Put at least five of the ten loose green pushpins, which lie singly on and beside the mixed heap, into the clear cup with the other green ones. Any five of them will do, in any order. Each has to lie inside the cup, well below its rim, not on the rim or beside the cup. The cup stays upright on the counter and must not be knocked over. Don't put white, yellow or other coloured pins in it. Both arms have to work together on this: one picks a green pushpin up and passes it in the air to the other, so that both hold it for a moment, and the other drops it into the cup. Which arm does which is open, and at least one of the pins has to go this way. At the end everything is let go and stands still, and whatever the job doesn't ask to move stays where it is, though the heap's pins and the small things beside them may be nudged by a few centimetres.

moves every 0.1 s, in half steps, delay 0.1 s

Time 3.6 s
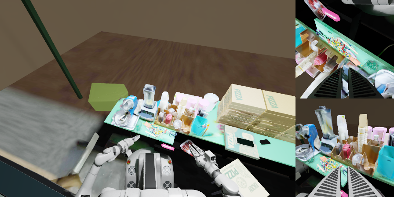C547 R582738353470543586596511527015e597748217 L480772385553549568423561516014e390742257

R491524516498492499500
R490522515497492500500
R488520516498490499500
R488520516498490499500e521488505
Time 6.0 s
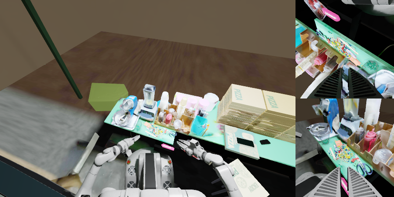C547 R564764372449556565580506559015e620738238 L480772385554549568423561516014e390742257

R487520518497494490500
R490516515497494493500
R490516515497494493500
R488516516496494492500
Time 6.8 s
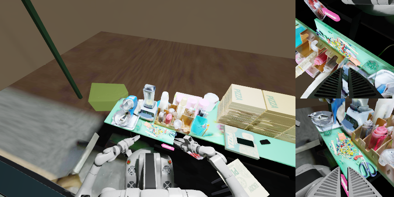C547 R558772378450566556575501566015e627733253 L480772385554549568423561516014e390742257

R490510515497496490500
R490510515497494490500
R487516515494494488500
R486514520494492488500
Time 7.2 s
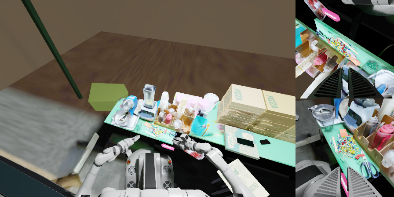C547 R555776380452571552572498569015e629727261 L480772385554549568423561516014e390742257

R489512522495492487500
R485510524495492487500
R490502520498496489500e504468550
R493500524498494489500e502474556
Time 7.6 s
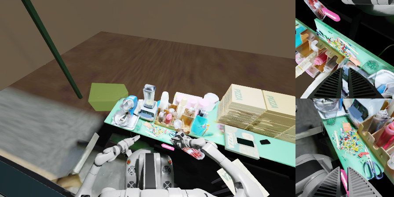C547 R552781382455577545568497573015e632717273 L480772385554549568423561516014e390742257

R486494530496492488500
R492478546500492483500
R487474550501492481500e460554611
R484472547502492484500e462550595
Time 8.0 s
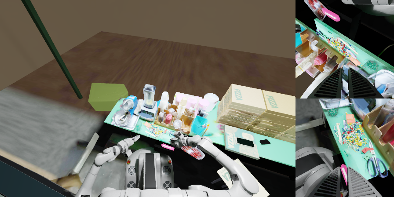C547 R551787382460583538566497575015e630717284 L480772385554549568423561516014e390742257

R471472544498490486500e456534604
R478478541496490488500
R482484536495490487500
R485490528494492488500
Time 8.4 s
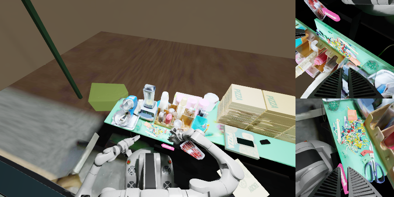C547 R547788387467589531560494580015e623723301 L480772385554549568423561516014e390742257

R493480527500496493500
R497482528500496493500
R498502516494494491500e485462541
R496490527494494491500
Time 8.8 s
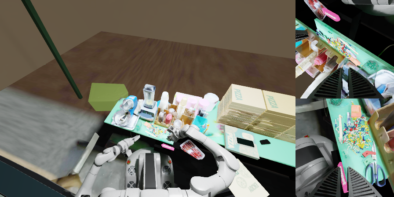C547 R546790389472593525556495583015e619719310 L480772385554549568423561516014e390742257

R494484533499494492500
R493490524497494493500
R496496517496494492500
R498498513495494494500
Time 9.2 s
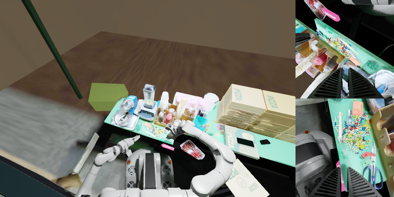C547 R545790392476595520552495586015e616713318 L480772385554549568423561516014e390742257

R500496514498496496500e492464521
R498496516500496497500e496464517
R497488522501496498500
R494490518498496499500
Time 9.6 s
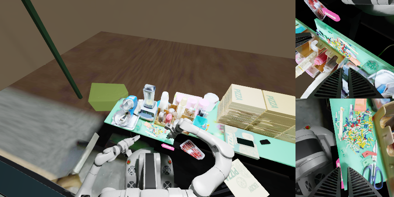C547 R545791393479597516549497587015e614708321 L480772385554550568423561516014e390742257

R496496512498496499500
R497498510498496499500
R499500509498496499500e495472511
R497500508500496497500e495470511
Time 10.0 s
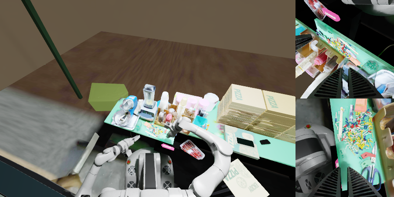C547 R545792394480597513547498588015e612706323 L480772385554550568423561516014e390742257

R496488517
R496494512500498500500
R498502506497498498500
R497500508498496499500e491476513
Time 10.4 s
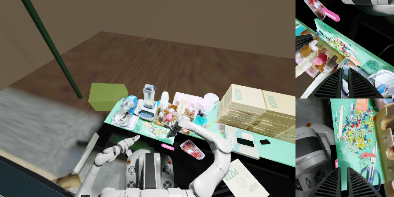C547 R545792395481598511545498589015e612702325 L480772385554550568423561516014e390742257

R497500508498496499500e493474510
R496490517
R495494511498496499500
R498502503
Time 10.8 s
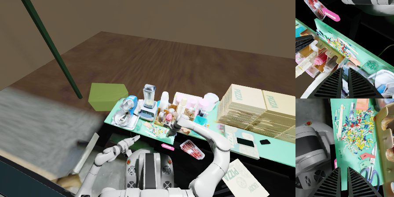C547 R545792396482598509544499590015e610699327 L480772385554550568423561516014e390742257

R497498505
R498498503e498488503
Re499488502
R497494508
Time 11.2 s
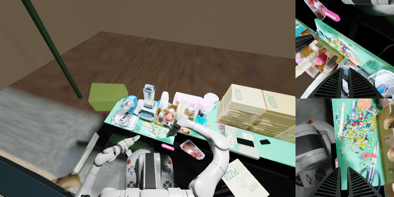C547 R545793396483598508543500591015e609698328 L480772385554550568423561516014e390742257

hold
hold
hold
hold
hold
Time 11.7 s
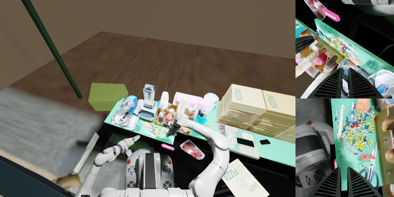C547 R545792397482598509542499591015e609697328 L480772385554550568423561516014e390742257

hold
hold
R492508501500496497500e490500507
R472530505497484493500e466502527
R453552508496470485500e436502545
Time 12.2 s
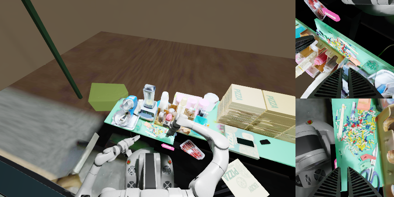C547 R544794397483598508540500591015e607697329 L480772385554550568423561516014e390742257

R441562507495458479500e412504555
R442560505495454477500e404504552
R454548502496460478500e412502541
R470530501499472484500e441502524
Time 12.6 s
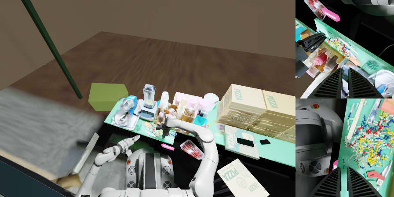C547 R536806398497600501515499599015e593698338 L480772385554550568423561516014e390742257

R486510502500486493500e473500510
hold
hold
hold
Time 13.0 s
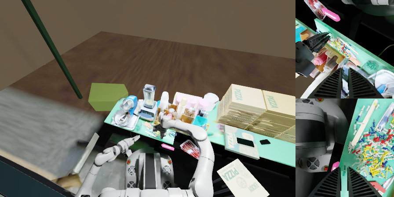C547 R532809398501600501506499600015e586698340 L480772385554550568423561516014e390742257

hold
hold
hold
hold
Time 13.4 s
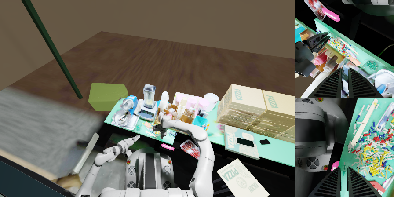C547 R533809398502600501506499600015e586698341 L480772385554550568423561516014e390742257

R497502500
R494504501
R494508501
R494508498
R493508500
R492508501
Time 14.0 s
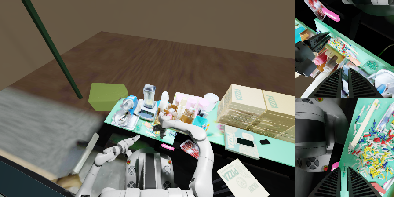C547 R532810398502600501506499600015e585699341 L480772385554550568423561516014e390742257

R490508503
R490508503
R490506503
R490506503
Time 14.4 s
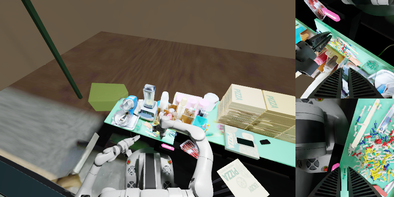C547 R531811398502600501506499600015e584700341 L480772385554550568423561516014e390742257

R490506503
R493506503
R496504502
R498504503
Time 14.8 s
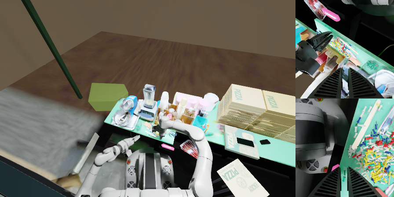C547 R530812398502600501506499600015e583701341 L480772385554550568423561516014e390742257

R498504503
R499504502
R499504502
R499506502
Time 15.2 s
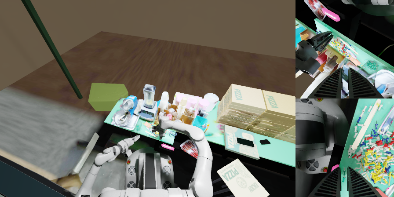C547 R531813398502600501506499600015e583701341 L480772385554550568423561516014e390742257

R499506502
R500506503
R500506503
R502506501
